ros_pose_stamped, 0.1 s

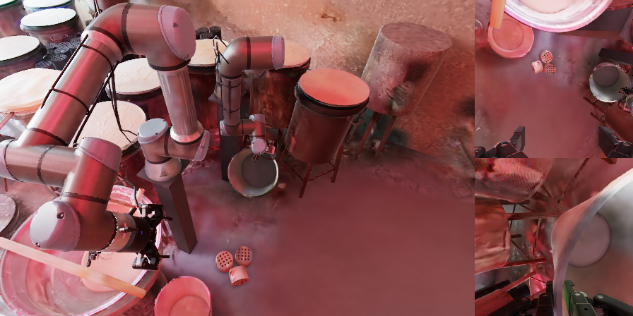R -235 -207 501, 25 -63 -73, -13 73 -68, 17. L -301 634 962, -17 -48 -86, 40 -83 39, 88. Camera -598 846 1602, 29 -62 -73, -91 -42 0
right_pose: {position: {x: -0.2354, y: -0.2071, z: 0.5011}, orientation: {x: -0.107, y: 0.924, z: -0.354, w: 0.095}}
right_gripper: {position: 0.0170}
left_pose: {position: {x: -0.3013, y: 0.6339, z: 0.9624}, orientation: {x: 0.948, y: 0.179, z: -0.132, w: 0.229}}
left_gripper: {position: 0.0876}

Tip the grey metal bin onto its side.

right_pose: {position: {x: -0.2492, y: -0.1245, z: 0.4793}, orientation: {x: -0.116, y: 0.904, z: -0.396, w: 0.112}}
right_gripper: {position: 0.0220}
left_pose: {position: {x: -0.3013, y: 0.6340, z: 0.9625}, orientation: {x: 0.948, y: 0.179, z: -0.132, w: 0.228}}
